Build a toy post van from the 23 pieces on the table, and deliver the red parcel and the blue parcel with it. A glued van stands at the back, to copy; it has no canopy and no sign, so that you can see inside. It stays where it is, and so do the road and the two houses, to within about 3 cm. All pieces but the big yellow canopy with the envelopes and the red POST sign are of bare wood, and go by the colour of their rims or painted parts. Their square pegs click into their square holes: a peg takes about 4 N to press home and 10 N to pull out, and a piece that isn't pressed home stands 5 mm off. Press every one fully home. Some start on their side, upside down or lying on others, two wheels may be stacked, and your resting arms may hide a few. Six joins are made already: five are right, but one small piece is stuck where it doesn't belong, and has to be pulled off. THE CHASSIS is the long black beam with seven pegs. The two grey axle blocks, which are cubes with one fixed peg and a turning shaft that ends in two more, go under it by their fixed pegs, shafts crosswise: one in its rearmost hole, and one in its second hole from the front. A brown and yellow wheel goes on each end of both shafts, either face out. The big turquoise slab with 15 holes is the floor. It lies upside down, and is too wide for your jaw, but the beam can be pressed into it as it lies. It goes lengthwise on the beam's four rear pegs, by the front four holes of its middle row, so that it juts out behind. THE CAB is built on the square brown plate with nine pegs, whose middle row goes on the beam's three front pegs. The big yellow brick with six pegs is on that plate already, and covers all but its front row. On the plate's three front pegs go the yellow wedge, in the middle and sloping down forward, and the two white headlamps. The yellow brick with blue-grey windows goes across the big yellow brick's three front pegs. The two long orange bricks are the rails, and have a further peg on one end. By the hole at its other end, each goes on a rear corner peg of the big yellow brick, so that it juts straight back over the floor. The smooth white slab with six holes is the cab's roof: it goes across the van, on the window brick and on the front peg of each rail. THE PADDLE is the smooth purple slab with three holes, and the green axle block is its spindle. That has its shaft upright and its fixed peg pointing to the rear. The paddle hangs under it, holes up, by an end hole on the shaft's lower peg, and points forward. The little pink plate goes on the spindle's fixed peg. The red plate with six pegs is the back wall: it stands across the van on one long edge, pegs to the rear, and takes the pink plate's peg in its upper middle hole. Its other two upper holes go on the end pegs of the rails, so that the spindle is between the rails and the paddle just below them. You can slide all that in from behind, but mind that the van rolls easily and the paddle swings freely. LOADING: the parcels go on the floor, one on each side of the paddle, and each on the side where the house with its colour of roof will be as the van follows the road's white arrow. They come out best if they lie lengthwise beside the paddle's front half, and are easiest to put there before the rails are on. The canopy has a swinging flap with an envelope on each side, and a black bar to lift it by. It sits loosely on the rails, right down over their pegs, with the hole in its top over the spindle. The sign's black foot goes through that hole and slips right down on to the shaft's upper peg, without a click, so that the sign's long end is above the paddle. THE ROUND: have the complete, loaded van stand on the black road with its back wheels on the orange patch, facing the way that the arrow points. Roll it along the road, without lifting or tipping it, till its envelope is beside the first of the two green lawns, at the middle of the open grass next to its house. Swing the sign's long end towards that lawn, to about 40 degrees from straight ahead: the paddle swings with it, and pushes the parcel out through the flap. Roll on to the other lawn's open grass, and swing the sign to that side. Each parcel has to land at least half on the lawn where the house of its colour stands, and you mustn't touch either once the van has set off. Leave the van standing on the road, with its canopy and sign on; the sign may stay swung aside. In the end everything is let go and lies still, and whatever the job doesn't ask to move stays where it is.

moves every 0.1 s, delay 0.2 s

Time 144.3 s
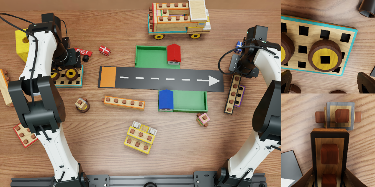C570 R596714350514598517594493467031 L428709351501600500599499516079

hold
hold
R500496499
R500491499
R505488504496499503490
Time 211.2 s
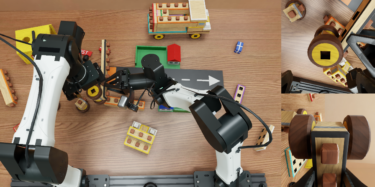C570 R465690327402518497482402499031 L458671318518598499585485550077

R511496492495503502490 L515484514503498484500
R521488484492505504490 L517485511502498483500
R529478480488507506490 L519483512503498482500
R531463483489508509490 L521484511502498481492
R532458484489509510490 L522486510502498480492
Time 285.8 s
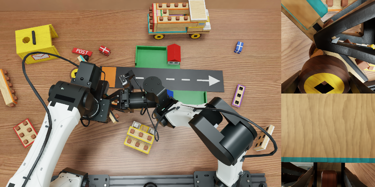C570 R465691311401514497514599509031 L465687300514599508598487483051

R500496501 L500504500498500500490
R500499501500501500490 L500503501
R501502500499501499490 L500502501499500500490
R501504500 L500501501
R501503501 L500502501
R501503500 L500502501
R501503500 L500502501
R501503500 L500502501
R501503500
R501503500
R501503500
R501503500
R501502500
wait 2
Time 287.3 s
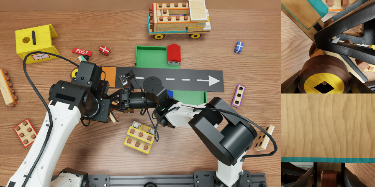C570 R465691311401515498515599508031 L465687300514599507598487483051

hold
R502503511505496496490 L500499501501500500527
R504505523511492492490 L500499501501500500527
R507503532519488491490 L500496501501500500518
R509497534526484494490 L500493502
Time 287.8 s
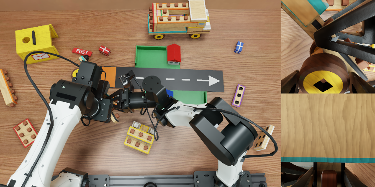C570 R466694313402522497522597505031 L465688300514599507598487483076

R510498530529481495490 L500487503
R511503527529479495490 L499481504
R512508523526479495490 L498467506504500499500
R512512521524480496490 L497457506505500498500
R510512517521482498490 L497457507506500498500
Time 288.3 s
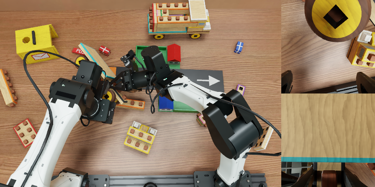C570 R472691328408538492534589531031 L464684298513599503598488483077

R512510518521481497490 L498471508506500498500
R516511520521480495490 L500484507505500498500
R520511524523480495490 L500491505503501499500
R522513527525480495490 L500491504503500499500
R523515525524480495490 L501491504503500499500
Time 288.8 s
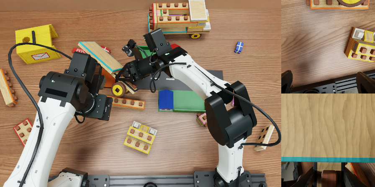C570 R481691338417554486538572558031 L464676299514599506598488483077

R523518523523480494490 L501491504504500499500
R524520519521480494490 L500493503503500499500
R526522517520480493490 L500496502
R527525514518481492490 L500497501
R527527512518481492490 L500498500
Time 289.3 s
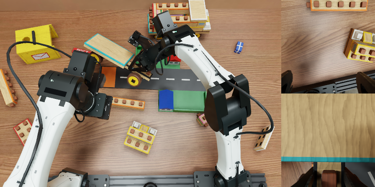C570 R491692346428568489533549581031 L464674300514599508598487483077

R528530508516482492490 L500498500
R528533504515482491490 L501498500
R527535499512483491490
R525536493509485492490
R520529490507487494490
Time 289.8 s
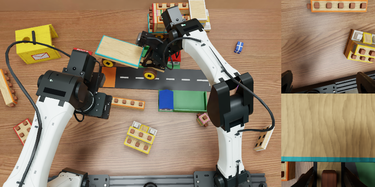C570 R503698352440580497522519596031 L464674300514599508598487483077

R516520488506489496490
R511510488505491498490
R508505488503492500490
R506505488501493501490
R505508488500494501490
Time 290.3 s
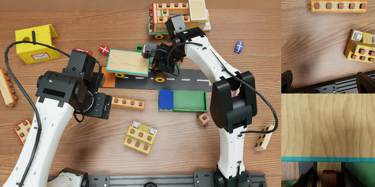C570 R510707352450587502512505599031 L463674300514599508598487482077

R505510488499495501490
R505509487499495501490
R505508487498495502490
R503505488497496502490
R500503489496497503490
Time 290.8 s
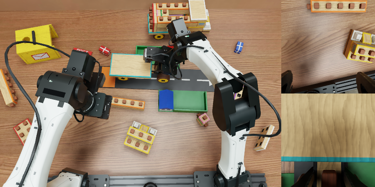C570 R513710351453588505507498600031 L464674300514599508598487482077

R499502489495498504490
R498502489495498504490
R498502489495498504490
R498502489495498504490
R497501490495499505490
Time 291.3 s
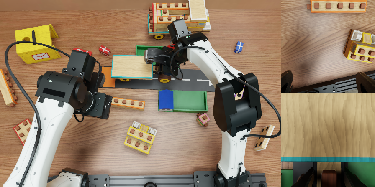C570 R514710351454589505506497600031 L464674300514599508598487482077

R497500492496499504490
R497500494497499503490
R497499496
R499500498
hold
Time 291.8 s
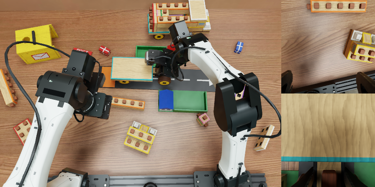C570 R513710349451587501504501600031 L464674300514599508598487482077

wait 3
R501503501
R502505502500502500490
R501507502
R501508502
R500507503
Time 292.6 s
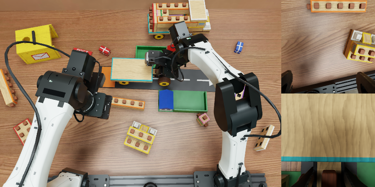C570 R513712348450587500505502600031 L464674300514599508598487482077

R500507503
R500505503
R500504503
R500503503
R500503504
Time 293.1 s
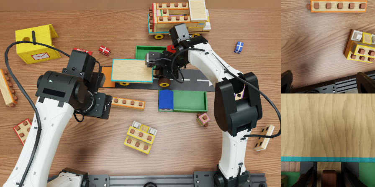C570 R513713348450587501505502600031 L464674300515599508598487482077

R500503504
R500503503
R500503502
R500503501
R500503501
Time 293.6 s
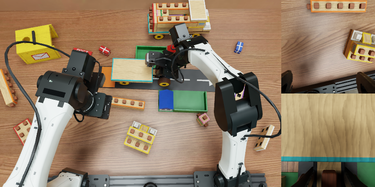C570 R513713348450586502505501600031 L464674300515599508598487482077

R500503500
R500503500
R500503500
R500503500
R500503500
R500503500
R500503500
R500503500500500499528
R500503500500500499527
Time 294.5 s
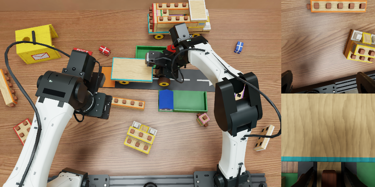C570 R513713349450586502506501600031 L464674300515599508598487482077

R501503499500500499517
R502503499
R502504499
R502504499
R503501499
R504499500
R506494500
R509490501
R512481503
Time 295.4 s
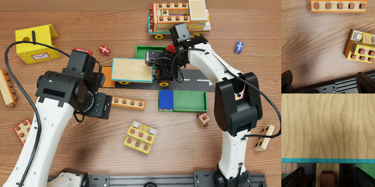C570 R513713348449586502506502600057 L464674300515599508598487482077

R514473506
R511465503504500499500
R507457498505500499500
R502444486506502497500
R500435476507505496500
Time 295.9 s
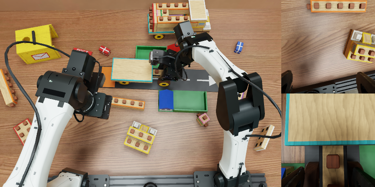C570 R517709346451587497508508599057 L464674300515599508598487482077

R496437464506507494500
R490448450503508494500
R489469447499508493500
R492484450498509493500
R494490455498509493500
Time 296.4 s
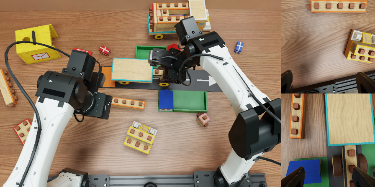C570 R514686332455589505514501599057 L464674300515599508598487482077

R499494470498507494500
R497494471499507495500
R496498465499507495500
R492499456499507494500
R495496470501506496500
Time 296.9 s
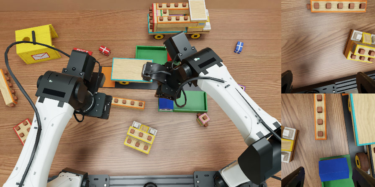C570 R511684317461592505521504598057 L464674300515599508598487482077

R495499473502507496500
R494505470501508495500
R491509461500507495500
R495505474501507496500
R496509477501508496500
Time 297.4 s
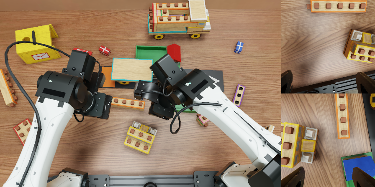C570 R506685302466594505525503597057 L464674300515599508598487482077

R495514475502509496500
R493518469501508495500
R497513477501507496500
R499513486502508496500
R500514491502507497500
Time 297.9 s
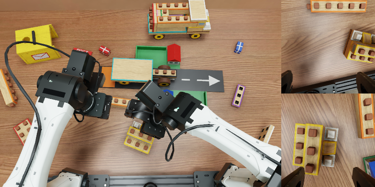C570 R502692291471595505530504595057 L464674300515599508598487482077

R500515491502506497500
R500513493502505497500
R501512494502504497500
R501511495502503497500
R502511495502502496500
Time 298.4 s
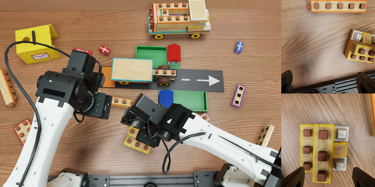C570 R500696287472596507536503593057 L464674300515599508598487482077

R501511496502502496500
R501512496501502496500
R502513496501502496500
R503512497501501496500
R503509498501501496500
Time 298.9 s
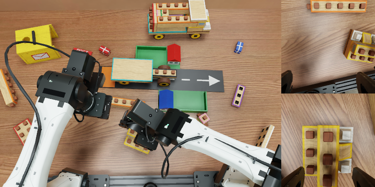C570 R499699285473596508538503592057 L464674300515599508598487482077

R503507499502500497500
R503506500502500497500
R504506499502500497500
R504506499501500497500
R503505500
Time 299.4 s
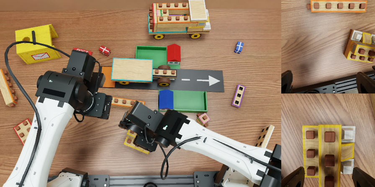C570 R499700285474596509539502592057 L464674300515599508598487482077

R501503501
R501502500
hold
hold
hold
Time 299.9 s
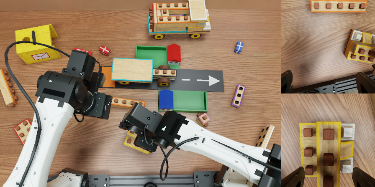C570 R500701285476597510539501592057 L464674300515599508598487482077

R499507499
R498513499
R498512499
R499511500
R497509501
R498510501
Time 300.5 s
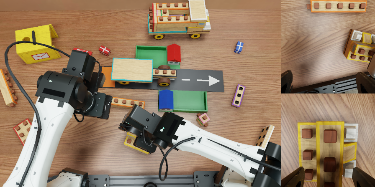C570 R499705285476597509539501592057 L464674300515599508598487482077

R498509500
R499506500
R497505501
R497506502
R496507502
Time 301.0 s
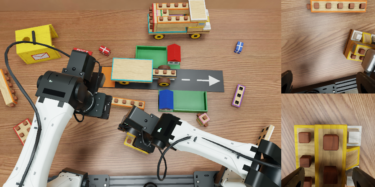C570 R498708285476597509539501592057 L464674300515599508598487482077

R498504501
R499502500
hold
hold
R499500501501500500460
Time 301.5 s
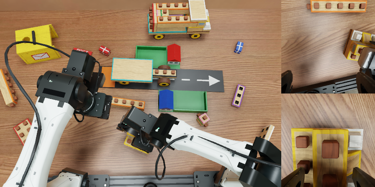C570 R498710286476597509539501592057 L464674300515599508598487482077

R499499501501500500460
R500500501500500500481
R500500500500500501488
R499500500500500501488
R500500500500500500488
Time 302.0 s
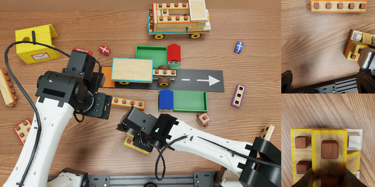C570 R498710286477597510539500592031 L464674300515599508598487482077

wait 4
R499493500 L488500503500494500500
R497486501 L476500505500488500500
R498476505500504501490 L468500507500484500500
R497465510500507502490 L466500507500483500500
R497455519502512504490 L478500504500489500500
R495446527504516506490 L490500502500495500500
R497449529505516506490 L498500501
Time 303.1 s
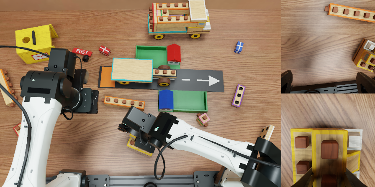C570 R500706285482598507542501591031 L452674303513599511599487502077

R501450533505517506490
R505451535505518506490
R507454536505518506490
R509457538505518505490
R512460540504518504490
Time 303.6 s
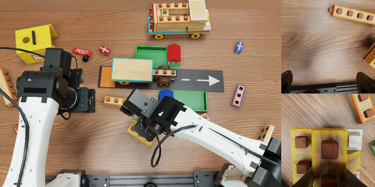C570 R503693295484598512561500579031 L452674303513599511599487502077

R512463540504517504490
R513468542504517503490
R515470542504517503490
R516472541504516503490
R518474542504517502490
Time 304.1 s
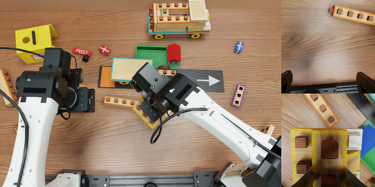C570 R509684308486598516577501564031 L452673303513599511599487502077

R519476543504517502490
R517478541504516502490
R519480541504517502490
R520481542504518502490
R518483538504517502490
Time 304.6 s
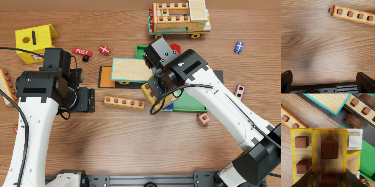C570 R516680323490598519589500547031 L452673303513599511599487502077

R520486539504518501490
R519488538504519501490
R517488533505517501490
R516490529504517501490
R513490526504516501490
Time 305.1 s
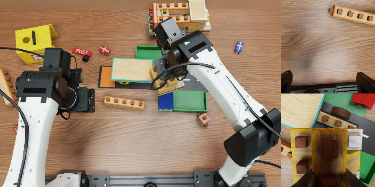C570 R522681336494598521597500526031 L452673303513599511599487502077

R512491525505515501490
R512491521504513501490
R510491519505512501490
R508490518505511501490
R507490517505511501490
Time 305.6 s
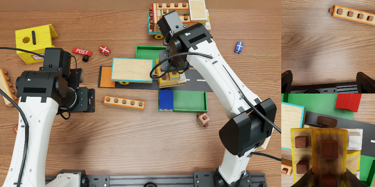C570 R525684342498598520599500510031 L452673303513599511599487503077

R506490517506511501490
R507490517506510501490
R507490517506510501490
R507489515505509501490
R506488514505506501490
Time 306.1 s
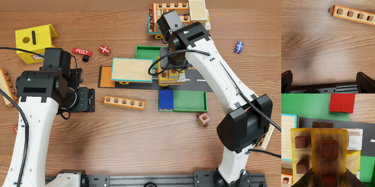C570 R526686344501598521600499500031 L452674303513599511599487503077

R505485513505504501490
R505483512506503501490
R505483512506503501490
R505484511505503501490
R504486509505502500490
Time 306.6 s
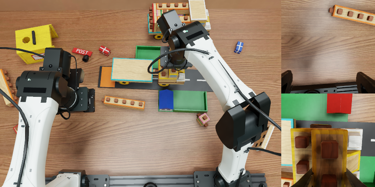C570 R527687346501598521600500497031 L452674303513599511599487503077

R503492504
R502497500
R501498499
R500498499
R500498499
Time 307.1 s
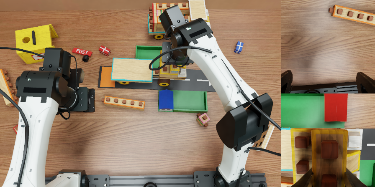C570 R528684348502597525600500495031 L452674303513599511599487503077

R500498499
R500498499
R500498499
R500498499
R500498499
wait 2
R500502499
R500505500
R498508499
R497512497
R494513496
R493511497
R491509497
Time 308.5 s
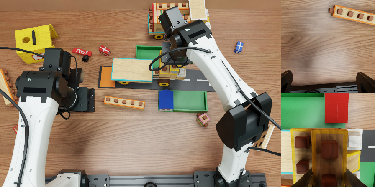C570 R527686349501597526600500494031 L452674303513599511599487503077

R489510496
R487511496
R487512496
R488512497
R491512498
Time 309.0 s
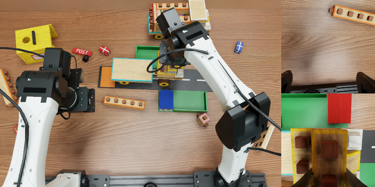C570 R525686349501596527600501494031 L452674303513599511599487503077

R493512499
R494512500
R494512500
R495512500
R497509500
